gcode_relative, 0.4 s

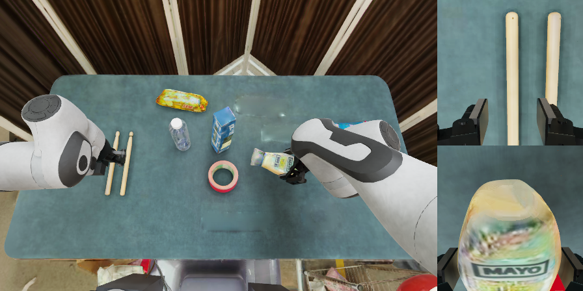R 464 -236 106, 7 40 -91, -98 19 1, 72. L 430 303 124, -1 -1 -100, -6 100 0, 38. Camera 220 -35 847, 37 2 -93, 7 -100 1

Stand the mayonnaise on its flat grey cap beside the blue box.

T1 G91 G1 X-0.2 Y0.0 Z-0.4 A0.0 B0.0 C0.0 S32.6
T2 G91 G1 X0.1 Y-0.2 Z-0.4
